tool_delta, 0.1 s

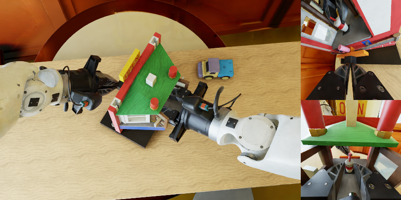R 16 881 271, -82 33 46, 49 0 87, 22. L -89 917 322, 68 69 26, -38 63 -68, 0. Camera 1064, 0 96 29, 100 0 0

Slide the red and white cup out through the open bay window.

R503501494500500500478 L504500502500501500500
